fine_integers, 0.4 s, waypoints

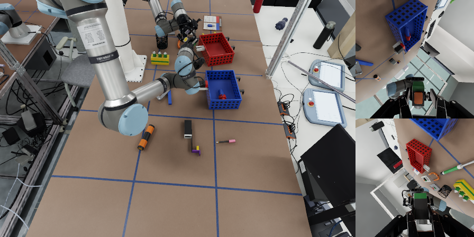R 423 -108 310, 7 97 -25, -67 -14 -73, 35. L 433 -65 297, 33 -93 -14, 67 13 73, 57. Camera 416 -1124 1014, -3 58 -82, 100 6 1
42272,-10765,30954,-17098,7077,4519,3485,43293,-6466,29700,14699,8857,-2963,5676

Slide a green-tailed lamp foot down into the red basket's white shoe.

42270,-3963,25645,-21320,4674,1499,0,45515,5708,24474,14730,12067,-4161,5635
